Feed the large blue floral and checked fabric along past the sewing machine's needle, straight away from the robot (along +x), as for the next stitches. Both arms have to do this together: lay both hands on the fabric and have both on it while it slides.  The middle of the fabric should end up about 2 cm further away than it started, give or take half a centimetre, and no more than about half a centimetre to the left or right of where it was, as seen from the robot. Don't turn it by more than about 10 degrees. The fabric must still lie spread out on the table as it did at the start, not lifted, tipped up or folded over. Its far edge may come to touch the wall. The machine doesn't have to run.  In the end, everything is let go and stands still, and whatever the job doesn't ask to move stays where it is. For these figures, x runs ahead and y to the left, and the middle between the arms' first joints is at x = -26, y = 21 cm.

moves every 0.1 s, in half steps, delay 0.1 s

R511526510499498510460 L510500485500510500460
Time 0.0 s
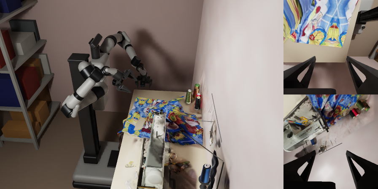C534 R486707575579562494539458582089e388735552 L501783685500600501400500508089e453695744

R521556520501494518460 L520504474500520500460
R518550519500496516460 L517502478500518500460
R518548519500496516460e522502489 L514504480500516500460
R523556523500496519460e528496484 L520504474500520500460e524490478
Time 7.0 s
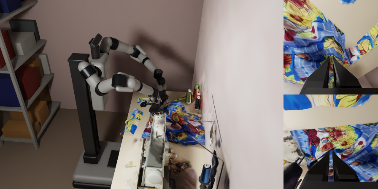C534 R521792604499600501535500594018e464690562 L535791643500600500460500592019e483711713

R470410492497500499540e445462463 L475410524502498499540
R460428496500500500540e444476461 L466428529502496499540
R463444496501500497535 L464444529500498500533
R474470499499498498518 L474474518501498502517
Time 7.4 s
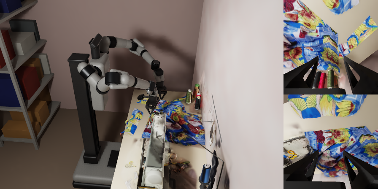C534 R515777604500600501535500594077e456683557 L530774646502600499460501592078e480701719

R492486498497500499507 L487492510501498502506
R499498494 L495500503
R499498494 L491500501
R497500495 L493500500
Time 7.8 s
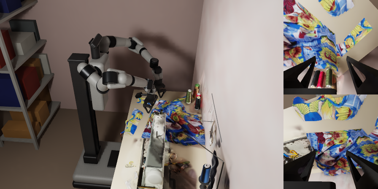C534 R513774604500600501535499594088e453682556 L528772648502600499460501591089e478698722

R498498497 L493500500
L495500499
L496500500
hold
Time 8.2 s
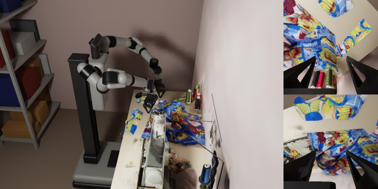C534 R513774604500600500535500594088e453682556 L528773648501600499460501592089e478698722

hold
hold
hold
hold
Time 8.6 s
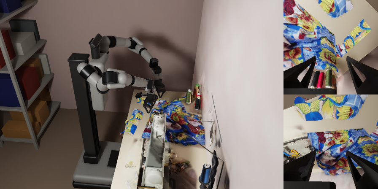C534 R513774604500600500535500594088e452682556 L527773648501600499460501591089e478698722

hold
hold
hold
hold
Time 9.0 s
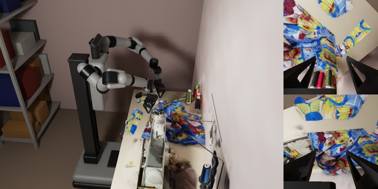C534 R513774604500600500535500594088e452682556 L527773648501600500460501591089e478698722

hold
hold
hold
hold
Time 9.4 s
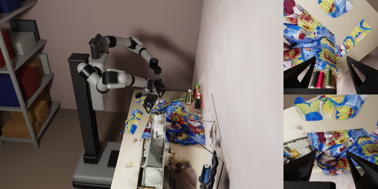C534 R513774604500600500535500594088e452682556 L527773648501600500460501591089e478698722

done
